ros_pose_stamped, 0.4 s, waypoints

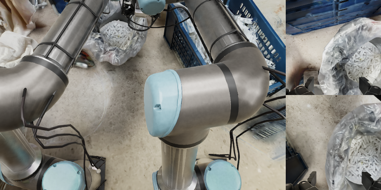R 609 4 166, 0 5 -100, 9 99 5, 88. L 631 213 214, 0 6 -100, -11 -99 -6, 87. Camera 14 -4 978, 32 0 -95, -1 -100 -1
right_pose: {position: {x: 0.6093, y: 0.0045, z: 0.1661}, orientation: {x: 0.045, y: 0.999, z: 0.024, w: 0.000}}
right_gripper: {position: 0.0876}
left_pose: {position: {x: 0.6307, y: 0.2125, z: 0.2137}, orientation: {x: -0.998, y: 0.057, z: 0.002, w: 0.028}}
left_gripper: {position: 0.0869}

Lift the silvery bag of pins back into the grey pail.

right_pose: {position: {x: 0.6084, y: 0.0035, z: 0.2367}, orientation: {x: 0.044, y: 0.999, z: 0.024, w: 0.008}}
right_gripper: {position: 0.0875}
left_pose: {position: {x: 0.6298, y: 0.2134, z: 0.2838}, orientation: {x: -0.998, y: 0.054, z: 0.002, w: 0.028}}
left_gripper: {position: 0.0875}
